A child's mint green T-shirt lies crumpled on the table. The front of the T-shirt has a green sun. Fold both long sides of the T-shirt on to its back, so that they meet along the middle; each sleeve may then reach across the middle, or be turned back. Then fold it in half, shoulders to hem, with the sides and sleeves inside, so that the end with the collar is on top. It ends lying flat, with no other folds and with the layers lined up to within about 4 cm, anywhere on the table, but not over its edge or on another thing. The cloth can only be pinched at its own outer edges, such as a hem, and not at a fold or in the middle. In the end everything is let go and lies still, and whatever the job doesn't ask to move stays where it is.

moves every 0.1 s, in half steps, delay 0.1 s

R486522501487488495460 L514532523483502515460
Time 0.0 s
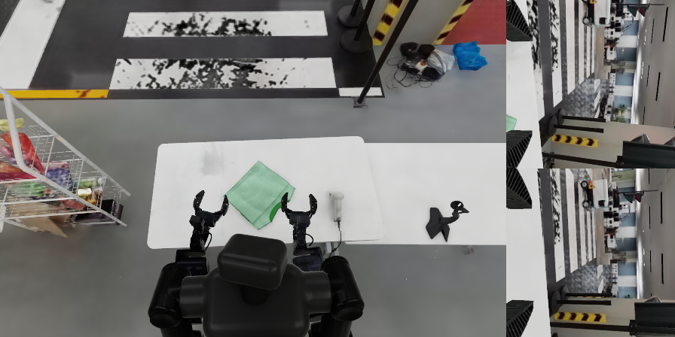C566 R550804355507511599600502492099e562766213 L455792350523509597597495477099e442766207

R473546503475476491460 L526562546466506530460
R469550502473472491460e582498517 L536558560464510532460e441530578
R469550504473472491460e594500532 L535554561464510532460e432530601
R464544508474468489473 L540558558463516534473
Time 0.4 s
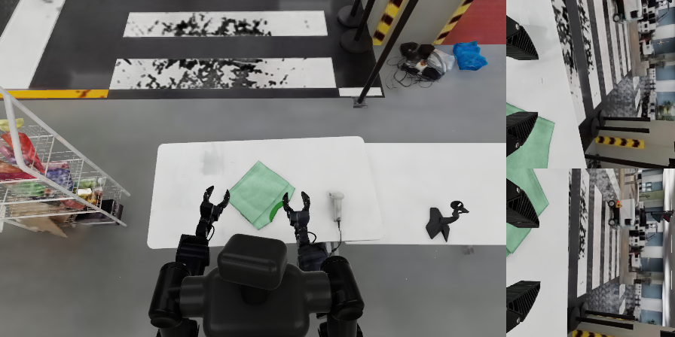C566 R545814354493528596600498508058e570766215 L459807358522538590596508473058e437770217

R460544507475468491483 L544556561464518532483
R466544508475468491492 L539560562462518530494
R466546508475468491500e555502563 L539560564462518530500e481492669
R468544510477468492500e552502571 L535562565462520528500e485472678
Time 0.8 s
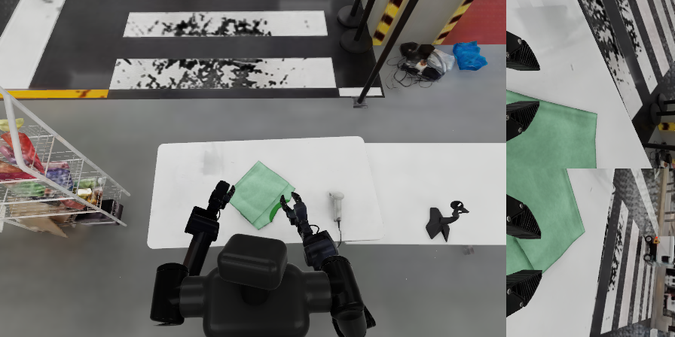C566 R537826355473549583594495534036e583767226 L468824370520570569588518456037e432772249

R466548508477466494500 L531562565462524530500
R468550508479466494500 L529564562460524527500
R470550509479466494500 L531564563459524525500
R482528507487480495500 L513536541477514516500
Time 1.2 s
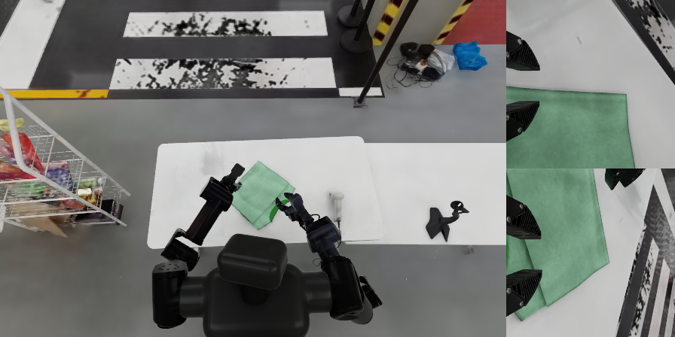C566 R530837355456563564582500557036e589767238 L475839380516590541575516436037e434764278

R496504509498494498500 L494504519495504507500
R498502500 L492504499
hold
hold
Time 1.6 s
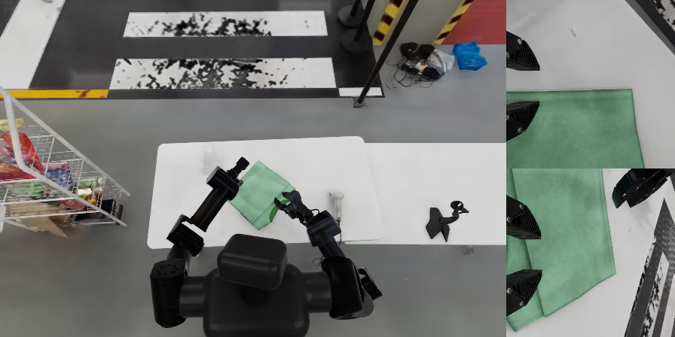C566 R530837356455564562581499559036e590767243 L475839383514591539573517434037e438758287

hold
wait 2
R503518496498502500464 L504518499500500502487
R505532495498502500464 L509532498500500502487
R503532494498502500474 L509530496500500500490
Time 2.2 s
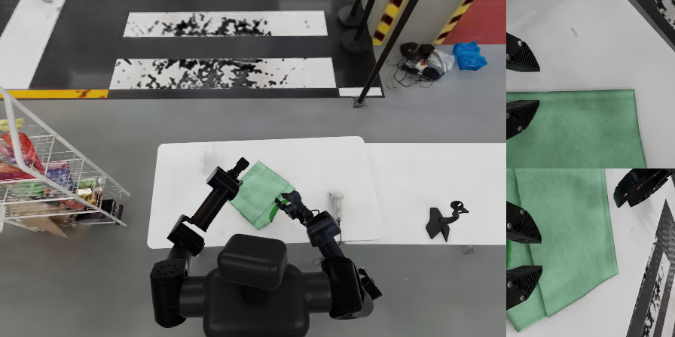C566 R530841355456565562581499558007e590767243 L475842383513591539573517434028e439758287

R502524498500500500493 L503526496
R500520502 L503524496
R500518502 L505520497e497494507
R498512502 L502516498e492492511
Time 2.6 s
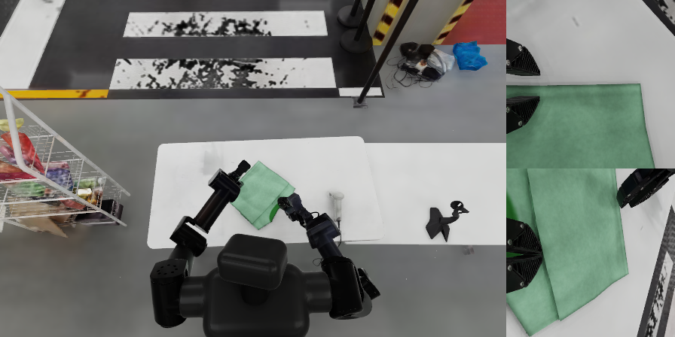C566 R531846354456565562581499558000e589768243 L477847382514591538574516435025e441758288

R497510504 L493512505
R497510504 L495512503
R497510504 L496518499
R497510504 L493520497
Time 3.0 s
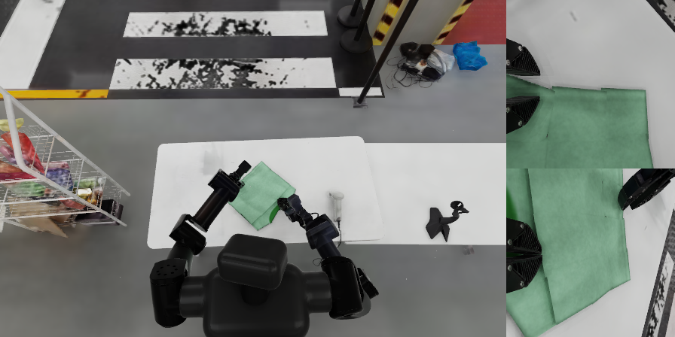C566 R531848354456565562581499559000e588768244 L478848383515591539573517434025e440757289

R499506504 L491520492499500504476
R500504502 L490520490499500504476e495498503
L491516484497500504480
L495512485497500504488
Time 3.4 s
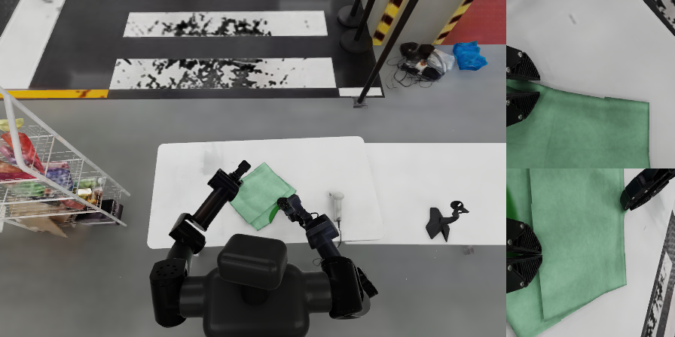C566 R531848355455564562581499559000e588768244 L477848384514590541573518434013e440757290

R500504500 L495512483496500501488
R500504500 L496512487498500502489
R500504498 L496512487
R500504498 L498512487
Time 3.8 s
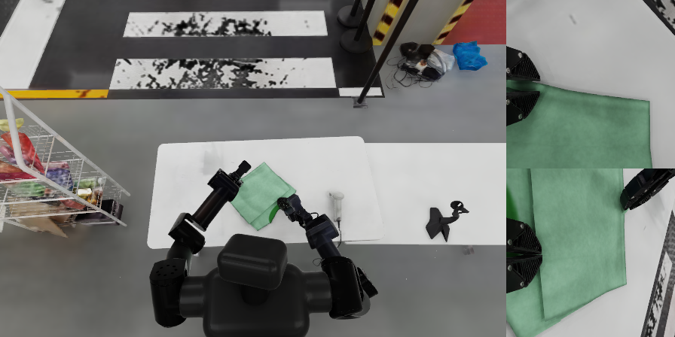C566 R531848355455564562581499559000e587768244 L476848384514590540573518434012e439756290

R500504498 L498512487
R500504498 L496512487
R500504498 L496512487
R500504498 L498512487
R500504498 L498512487
R500504500 L496512487
R500504500 L496512487
R500504498 L498512487
R500504498 L496494489489492492490
R500506498 L494474489481484482490
R500506498 L486462497480484476490
R500506498 L484458509484486475490
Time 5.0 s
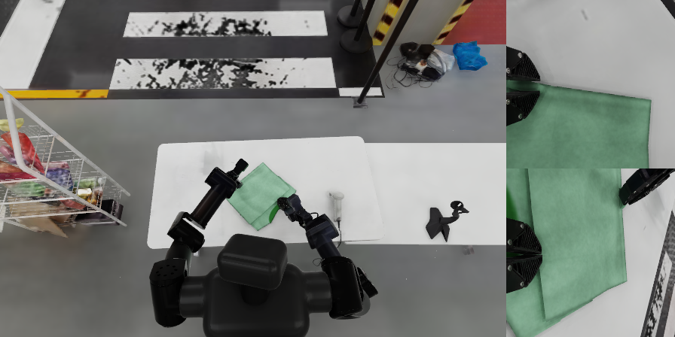C566 R531848355455564562581499559000e587768244 L476845381521593531579503439012e437755291

R500506498 L475468503484488475490
R500506498 L474474497482490474490e462472519
R500506498 L459480488486486477490e453486503
R500506498 L450482485489480482490
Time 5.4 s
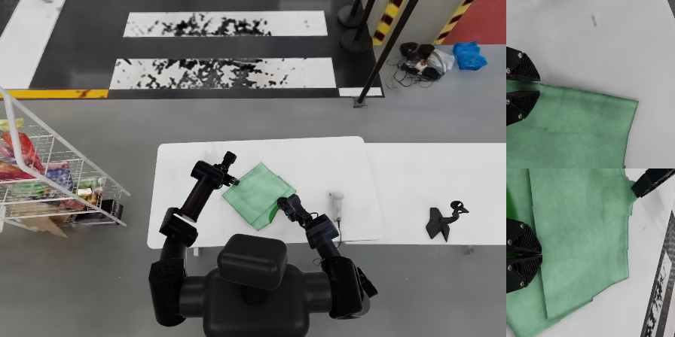C566 R531848355455564562581499559000e587768244 L471839380535591523582481447012e430752293

R500506498 L450490464489476482490
R500506498 L447492458493474484490
R500506498 L465498471496482491490
R500506498 L469500468498482491490
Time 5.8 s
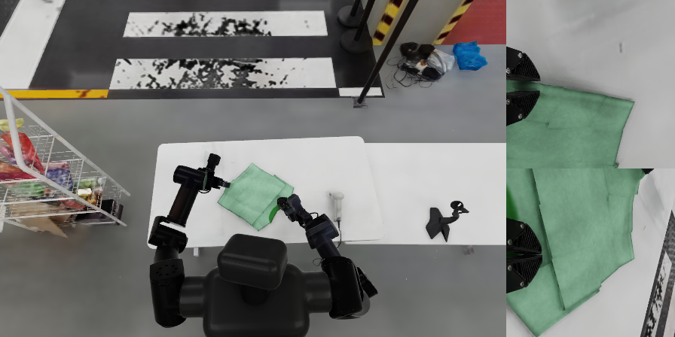C566 R531848355455564562581499559000e587768244 L462838373541588523587470460011e422755287

R500506498 L465496457498478491490
R500506498 L464504465497484495490
R501506496 L472502462499484496490
R501506496 L470500452501478496490e481530429
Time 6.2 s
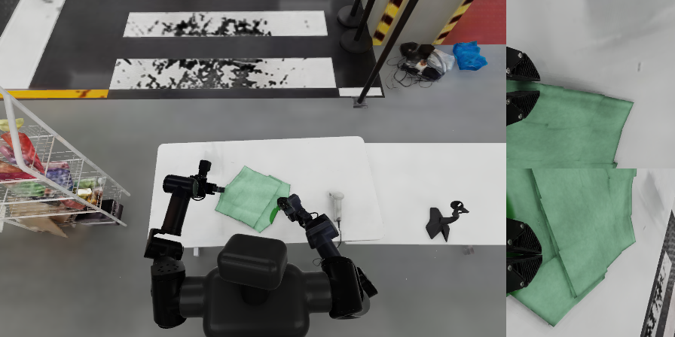C566 R531848355455564562581499559000e587768244 L456837366542587527590466473011e418760276

R500506498 L475506459498484498490e482520446
R501506496 L469506460498484500490
R501506496 L468500451501478496490
R501506496 L475506457501484496490
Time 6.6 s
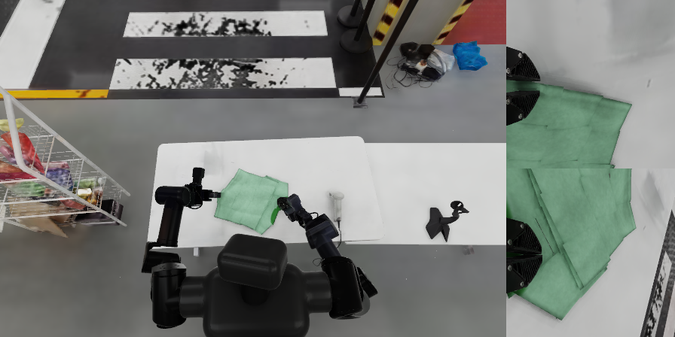C566 R531848355455564562581499559000e587768244 L451838358540586531592464483011e417764266

R501506496 L478506455500484500490
R501506496 L477502447500478500490e500516425
R501506496 L482506454498484498490e488506443
R501506496 L474510452500484502490
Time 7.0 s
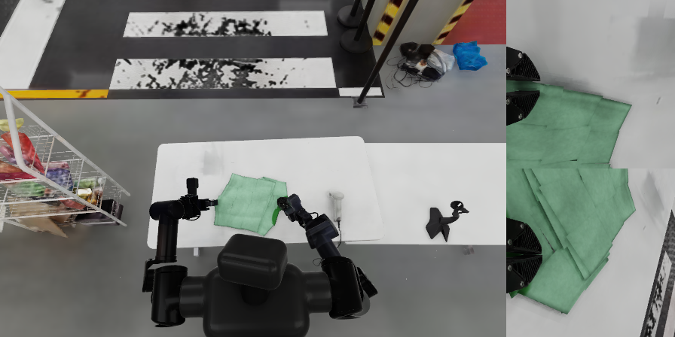C566 R531848355455564562581499559000e587768244 L446839347537586536592462496011e418769251

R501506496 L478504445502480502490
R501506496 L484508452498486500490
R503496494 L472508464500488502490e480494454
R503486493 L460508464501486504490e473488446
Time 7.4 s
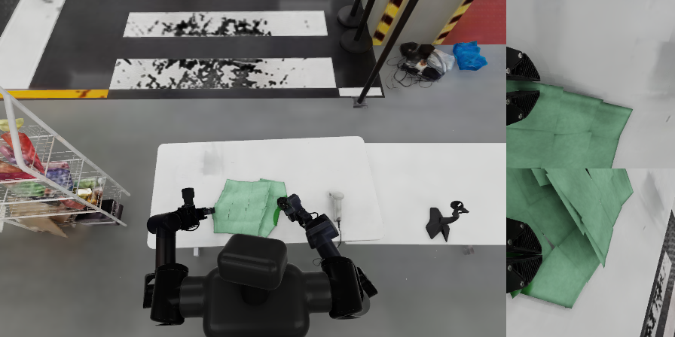C566 R530848355455564562581499559000e588768244 L443839340533585541592462505009e418770240

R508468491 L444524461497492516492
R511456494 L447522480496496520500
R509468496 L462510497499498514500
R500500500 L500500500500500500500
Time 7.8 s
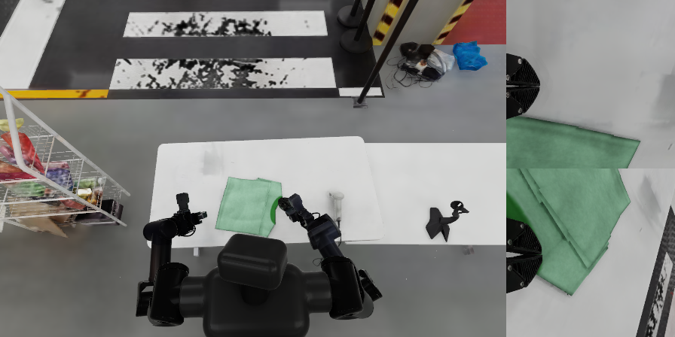C566 R532842353455565562581499559000e590767242 L433843335522589540595472510000e415768235

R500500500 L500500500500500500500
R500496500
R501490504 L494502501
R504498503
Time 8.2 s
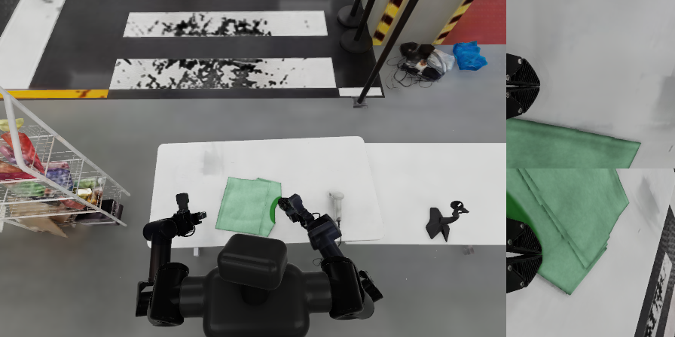C566 R531842353455565562581500559000e591767241 L434843335523589540595471510000e415768235

hold
hold
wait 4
L522500514497508514536
L546500529493516529536
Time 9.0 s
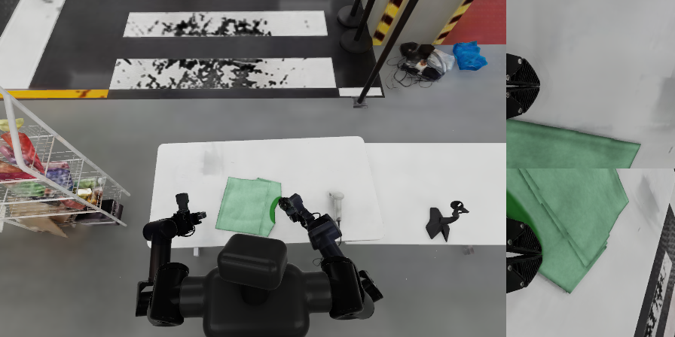C566 R532842353456565562581499559000e591767241 L432843336518591539597477509006e416769239

L570496541491522529529
L565496543491522529511e526502588
L540496526495514517500e500494553
L535500521495514515500
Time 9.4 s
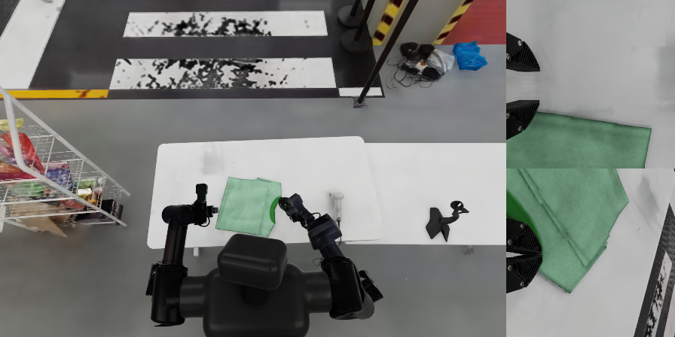C566 R532842353456565562581499559000e591767241 L444843343505595532600496497034e423770252

L527504519492514519500
L543498522493514515500
L531500518495510513500
L526502513496508511500e499488540
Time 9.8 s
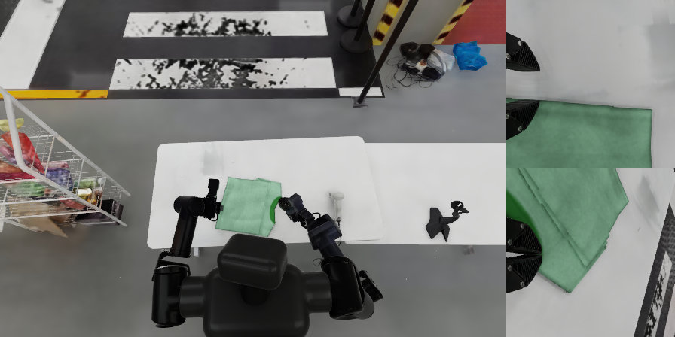C566 R532842353456565562581499559000e591767241 L449843346495596528599508489035e426769261

L522502510496508509500e489484539
L510504510496506509500
L515502507497506507500
L517502507497506506500
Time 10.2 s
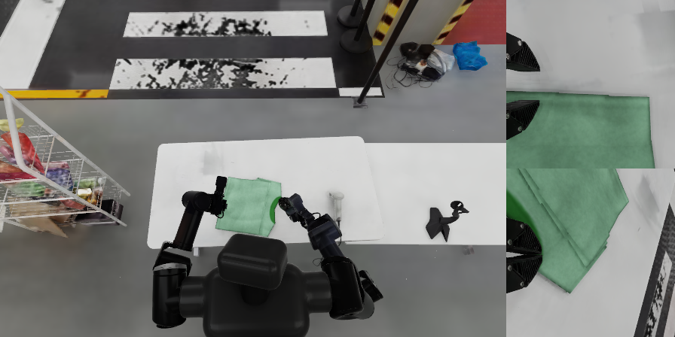C566 R532842353456565562581499559000e591767241 L452844348490596526598515484035e426767268

L517502507497504506500e493486527
L513500506497504506500e487484528
L502502502499504506500
hold
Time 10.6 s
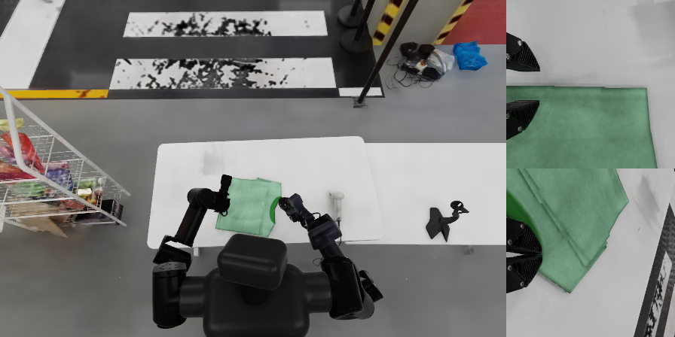C566 R532842353456565562581499559000e591767241 L454844349487596525597518481035e426766272

hold
hold
hold
L500510500500500500489
L500520498500498498489
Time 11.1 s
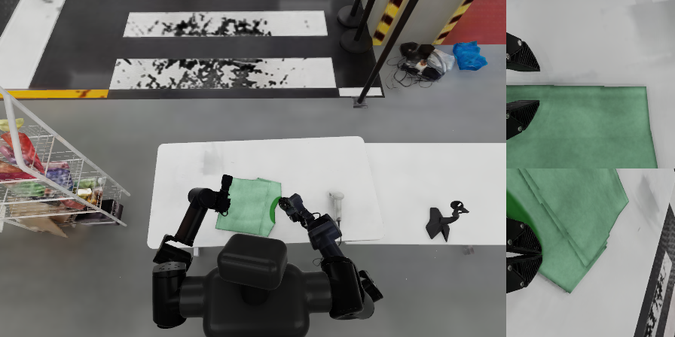C566 R532842353456565562581499558000e591767241 L454844349487596525597518481034e426765272

L500522498498498500492
L498514498e480488510
L502510500e475488512
L493512503
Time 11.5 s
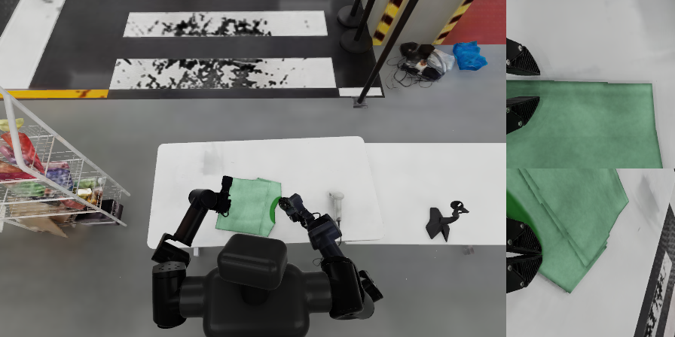C566 R532842353456565562581499558000e591767241 L454848349487596524597518483025e424764273

L502514498
L500514498
L499516496
L497516493498498500476
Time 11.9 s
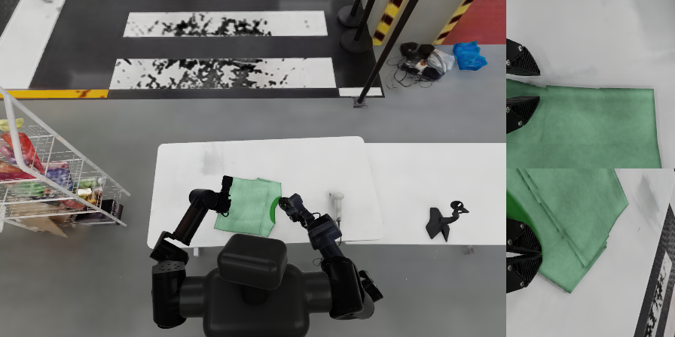C566 R532842353456565562581499558000e591767241 L455849350487596525597517482024e423763274

L496510491498498500476e490498498
L500500500500500500483
L500500500500500500489
L503500496498500500489
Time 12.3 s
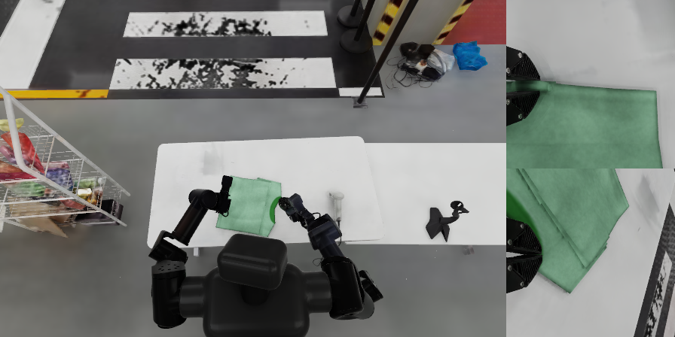C566 R532842353456565562581499558000e591767241 L455848350488596525597517483012e422763274

L501502496500500500489
hold
hold
hold
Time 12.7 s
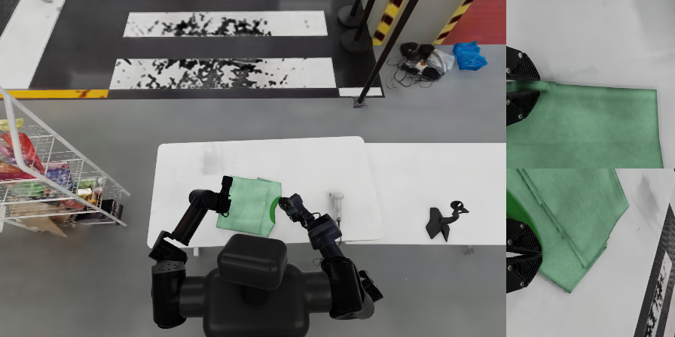C566 R532842353456565562581499558000e591767241 L455848350488596525597517483012e422763274

hold
L505476497498500498490
L511450496497500493490
L522428504499500492490
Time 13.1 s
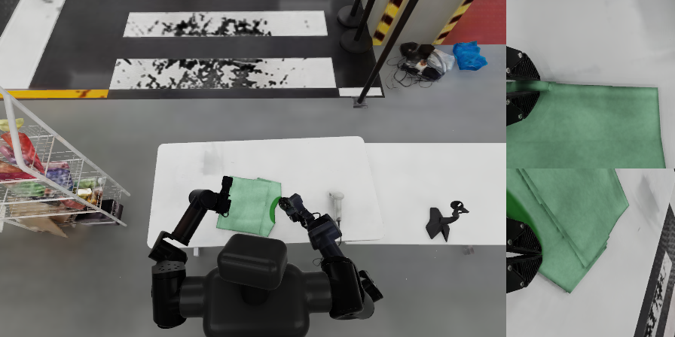C566 R532842353456565562581499558000e591767241 L456846349489597524597516482012e422763274

L528424503501500494490
L537420499501500492490e494492509
L541418497501498492490e487488516
L538416501
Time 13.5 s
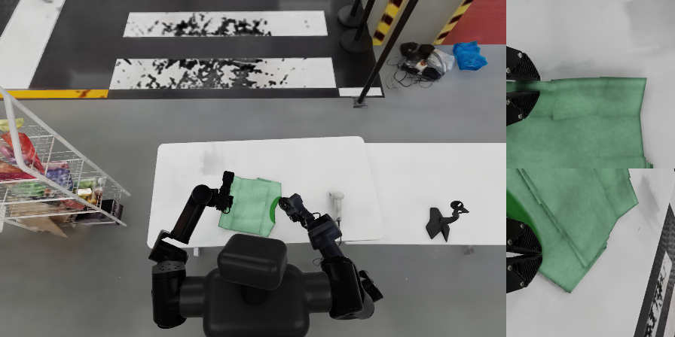C566 R532842353456565562581499558000e591767241 L462828347494597523598510483012e420761276

L547416499
L549418499502502502490e417400584
L541418499504504511490
L545420496504506511490
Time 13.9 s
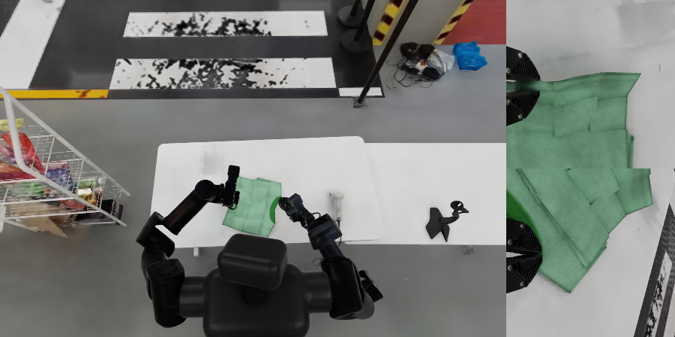C566 R532842353456565562581499558000e591767241 L473812346494597522598510484012e412748287

L542420496504506509490
L533418500504504509490
L529416499504502509490e505386562
L513418505505502505490
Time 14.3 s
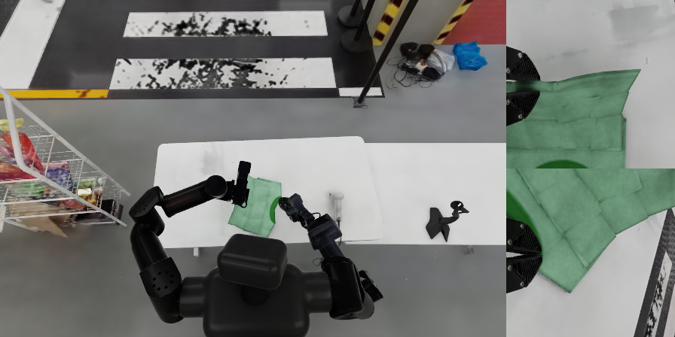C566 R532842353456565562581499558000e591767241 L481797344489597523598515484012e409728301

L501422506
L486430508500500498490
L480432509501500496490
L486458510e480458498
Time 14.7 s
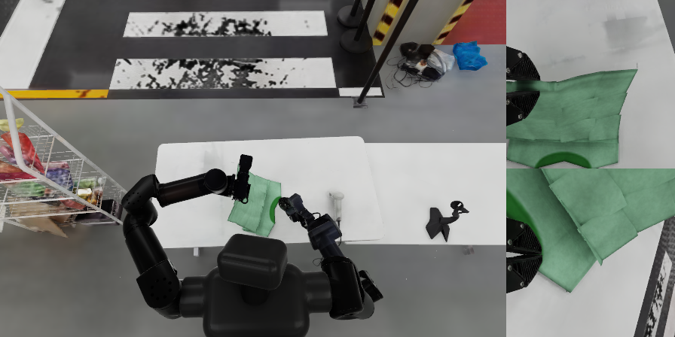C566 R532842353456565562581499558000e591767241 L479783345490597523598514483012e407715305

L497482506e492472501
hold
hold
hold
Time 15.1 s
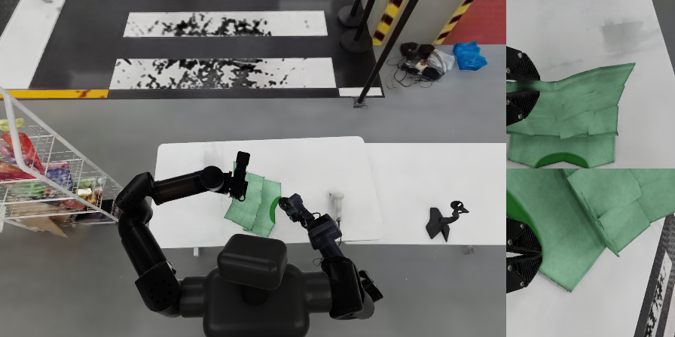C566 R532842353456565562581499558000e591767241 L478781345491597524598514483012e406711305

hold
hold
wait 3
L471500501501500496490
L440502503499500494490
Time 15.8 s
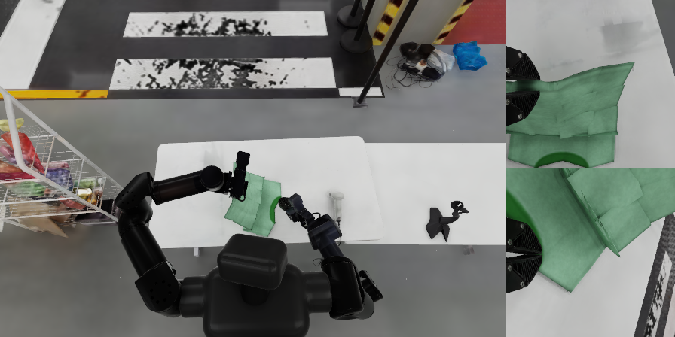C566 R532842353456565562581499558000e591767241 L478781345492597524598513482012e405711304

L448500505
L455506502501500496490e464468477
L445514500501502492490e453466467
L444512504
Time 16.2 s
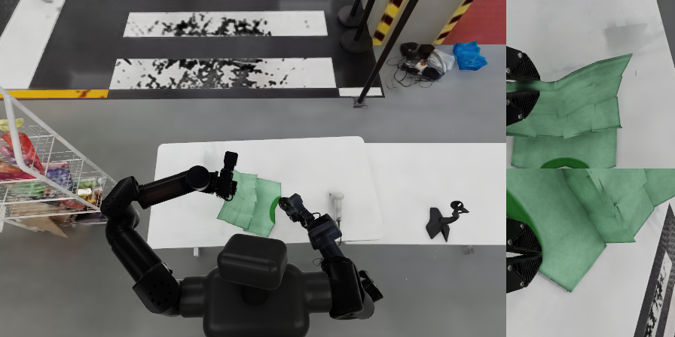C566 R532842353456565562581499558000e591767241 L466782346497597524598507483012e395708297

L454522497498498498490
L450534497497498493490
L454532496497496495490
L458536494499496496490
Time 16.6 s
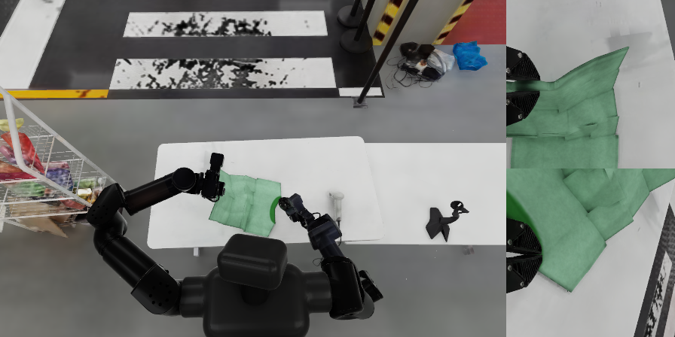C566 R532842353456565562581499558000e591767241 L456787346500597522599504484012e388707290

L454544496499498494490
L457540492497498495490
L461542493497498493490
L459550492498496491490
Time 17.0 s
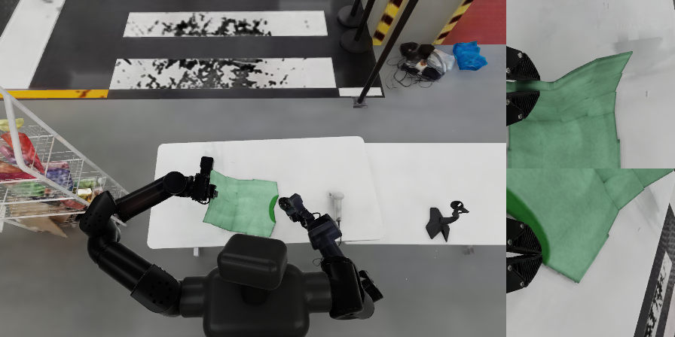C566 R532842353456565562581499558000e591767241 L450795345505597523599498485012e384709285

L465538491496496497490
L473536491499498496490
L474538495499498494490
L467542492497496495490
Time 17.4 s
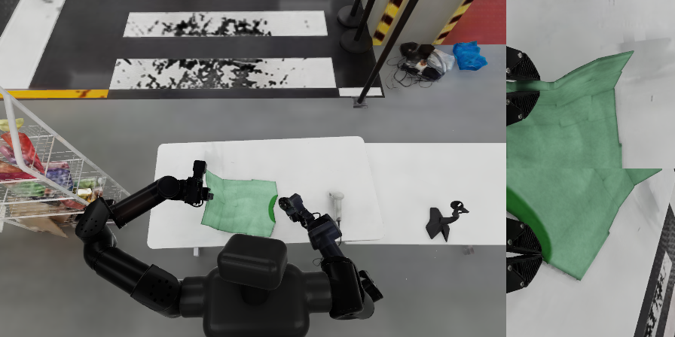C566 R532842353456565562581499558000e591767241 L443802344509597522599494488012e381710281

L483526495
L485522495
L487522495498500498490
L485522493
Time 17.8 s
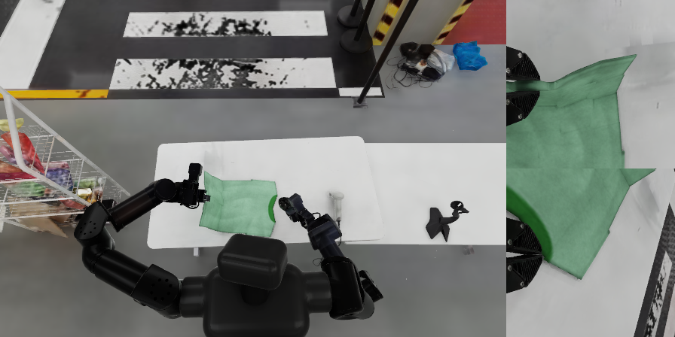C566 R532842353456565562581499558000e591767241 L440807344511597521599491488012e380711278

L485518495498498498490
L489516496
L487518495
L491518496500500498490
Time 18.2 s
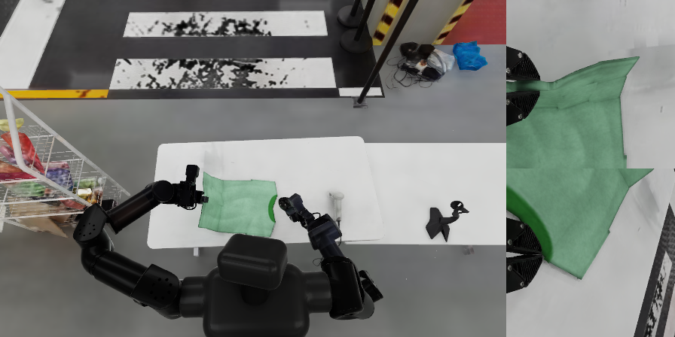C566 R532842353456565562581499558000e591767241 L438810343512597521599490489012e379712277

L489516496
L491512496
L496506497
L498504500
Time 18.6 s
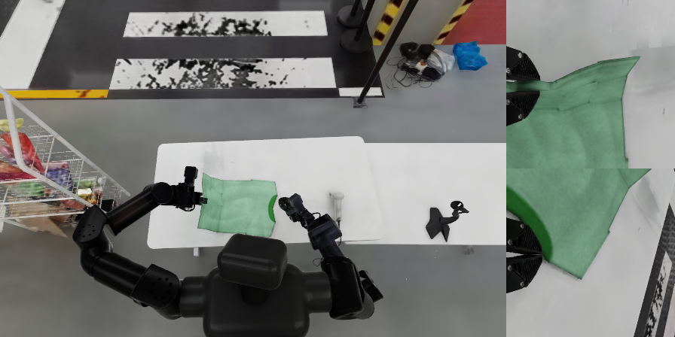C566 R532842353456565562581499558000e591767241 L437811343514597521599489489012e379712276

hold
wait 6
R470500498500492500500 L498502500
R438500495500484500500 L498504500498498500490
R424500494500482500500 L498506500
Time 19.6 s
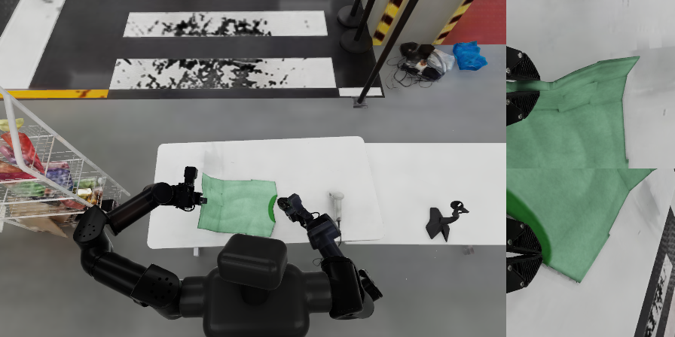C566 R527842353453565560578499562000e590767243 L437812343513597521599489490012e379713276

R425500496500482500500 L498508500
R425500496500482500500 L496508497
R427500497500482500500 L498506500
R425506496500482502500 L496508499502496500490
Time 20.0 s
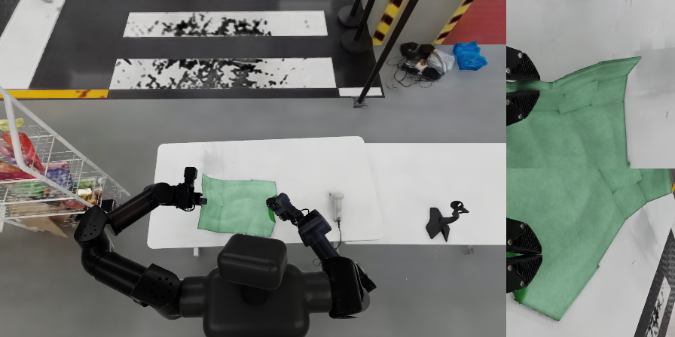C566 R512842352446565553570499572000e586769249 L436814342513597520599489490012e379713276

R425512498500484502500 L496512501
R447510498500488500500 L497510495
R471518501 L494512499
R485532505 L494518501500496500490
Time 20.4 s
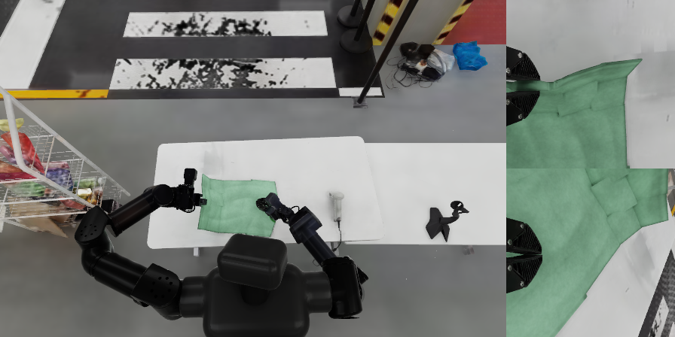C566 R502845352442565549564499577000e581770253 L436816342513597522599489491012e379714276

R488528500 L493522497
R494516499 L495520495498496500490
R507506495 L493530493
R515502486 L494542491500496500490
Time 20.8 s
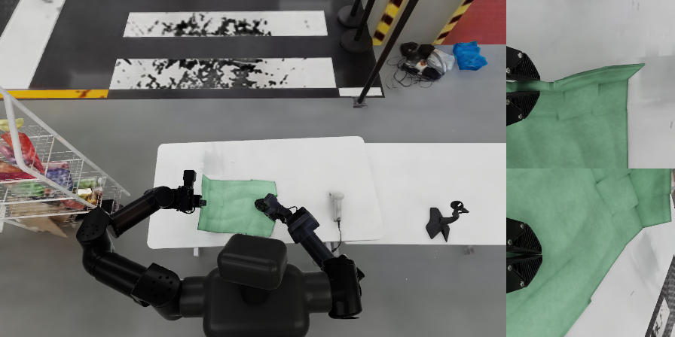C566 R501848352441565549564500577000e580770254 L434820342512597522599489494012e379716276

R525504476 L493550482
R525504474 L495552483
R525502474 L495552483
R525500476 L493552484500498500490
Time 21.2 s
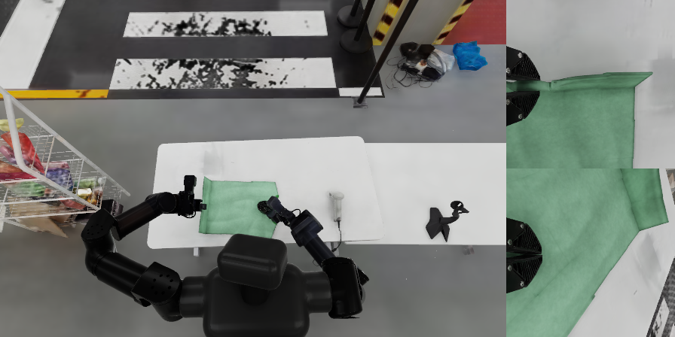C566 R505848347441565549564499577000e584770251 L433830339512597522599489495012e380719276

R517482485 L484550487
R509464494 L478550490
R499454504 L475546493499498504490
R499460508 L476540496499498506490e509524498
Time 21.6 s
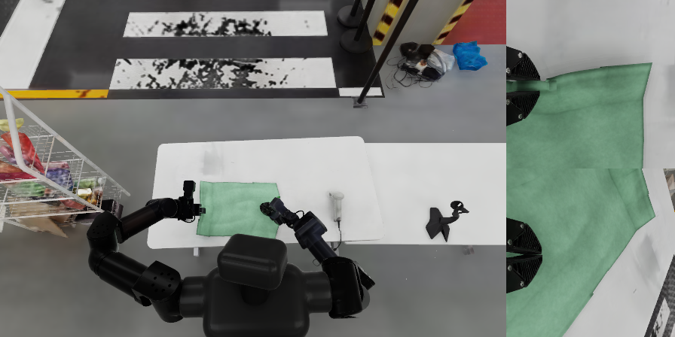C566 R507843346442565549564500577000e587768248 L429840338511597522599490496012e381722276

R499466508 L482530497499500506490e507522497
R501478506 L490518500
R499482508 L494512501502500502490
R499482508 L493510503
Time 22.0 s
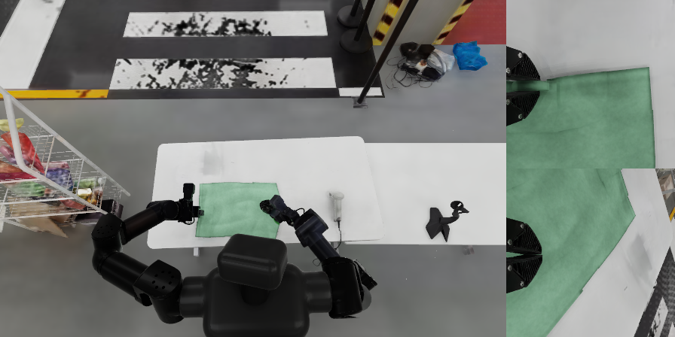C566 R507838347442565549564500577000e588768249 L427845337508597522600493496012e383725276

R498480510 L494510501500500502490
R501484508 L494510501499498504490
R501486508 L494510499
R501484508 L496510497502500502490
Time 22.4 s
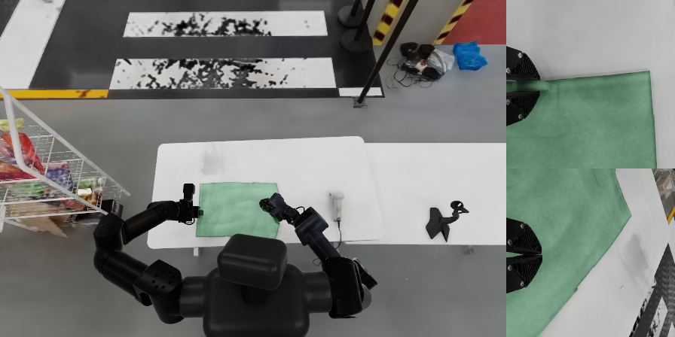C566 R507835348442565549564500577000e588768249 L426847337506597522600495497012e383726276

R499486508 L496508499
R499492506 L498504500
R500496502
hold
